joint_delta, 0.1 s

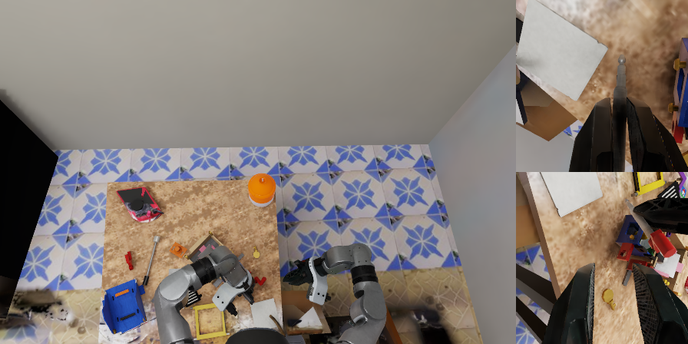R joints -59 -50 48 47 -26 -91 35, 235 -97 115, -19 71 -68, 17 70 69, 22. L joints -83 33 -81 15 64 -71 -19, 215 23 63, -17 -21 -96, 73 63 -27, 8. Camera 73 13 1146, 44 -3 -90, -3 -100 2

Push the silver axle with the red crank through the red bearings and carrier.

R308534645447135495094499 L500506507501486507498492
